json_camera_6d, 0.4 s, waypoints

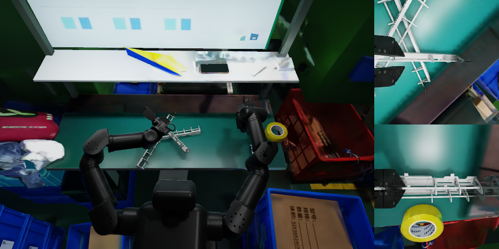R 425 58 1396, 48 35 81, 88 -24 -42, 5. L -140 4 1357, -2 6 100, 70 -71 5, 20. Camera 1255, 2 -56 -83
{"right": {"position": [0.425, 0.058, 1.396], "rotation": [-0.045, -0.907, 0.418, 0.878, -0.235, -0.416], "gripper": 0.005}, "left": {"position": [-0.140, 0.004, 1.357], "rotation": [-0.713, -0.701, 0.027, 0.701, -0.711, 0.052], "gripper": 0.020}}

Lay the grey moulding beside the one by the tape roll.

{"right": {"position": [0.427, 0.080, 1.424], "rotation": [-0.050, -0.903, 0.426, 0.877, -0.244, -0.415], "gripper": 0.017}, "left": {"position": [-0.140, 0.005, 1.359], "rotation": [-0.712, -0.701, 0.032, 0.701, -0.711, 0.055], "gripper": 0.019}}
